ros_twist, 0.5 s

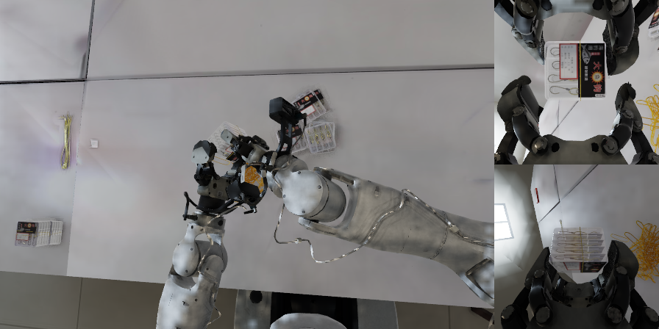R 452 180 214, 54 69 -49, -13 -51 -85, 75. L 433 211 198, 98 -17 -5, -13 -51 -85, 107. Camera 302 27 916, 13 18 -98, 3 -98 -18

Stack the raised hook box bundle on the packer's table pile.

right_twist: {linear: {x: -0.001, y: 0.001, z: 0.001}, angular: {x: 0.00, y: 0.00, z: 0.00}}
right_gripper: {position: 0.034}
left_twist: {linear: {x: 0.000, y: 0.000, z: 0.000}, angular: {x: 0.00, y: 0.01, z: 0.00}}
left_gripper: {position: 0.066}
